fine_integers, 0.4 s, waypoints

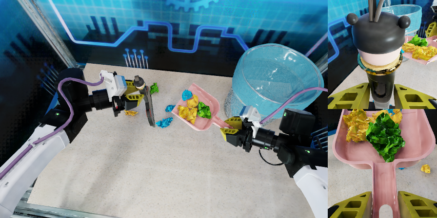R 405 -172 221, 36 84 -40, 90 -43 -10, 24. L 454 112 297, 45 -87 -19, -89 -44 -10, 23. Camera 174 -8 763, 45 7 -89, 13 -99 -1
40548,-17234,22096,-18971,-11029,-11498,2439,45431,11160,29676,16936,-11494,14770,2281

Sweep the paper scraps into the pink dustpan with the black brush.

42924,-19723,30868,-20552,-9506,-13063,0,49157,7652,28702,16436,-10212,14559,0
